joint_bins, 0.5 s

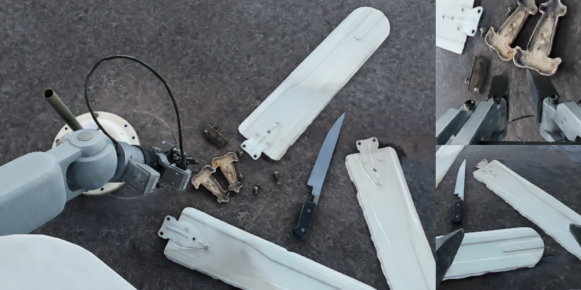R joints -114 72 27 122 12 -14 2, 289 -200 208, 79 15 -60, 16 -99 -3, 101. L joints 82 -57 -20 -90 38 -2 31, 375 246 57, 53 -33 -79, -85 -18 -50, 17. Camera 111 -15 1172, 28 21 -94, 60 -80 0

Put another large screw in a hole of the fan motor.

128 128 128 128 128 128 128 255 83 138 163 142 160 108 158 42
